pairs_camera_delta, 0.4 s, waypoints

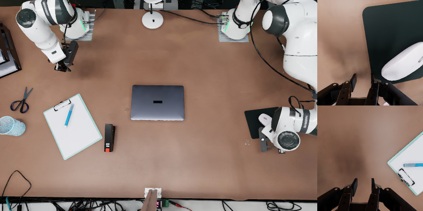R -473 -206 1001, 0 31 95, -20 93 -30, 37. L 646 184 1017, 45 15 88, -2 -98 18, 37. Camera 1039, 0 -31 -95

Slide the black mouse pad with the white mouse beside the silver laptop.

R: position x=+0 y=+0 z=+0 rotation rx=+0.1 ry=+0.0 rz=+0.0 grip=+1 | L: position x=-6 y=-24 z=+11 rotation rx=+0.0 ry=+2.5 rz=-0.6 grip=+1
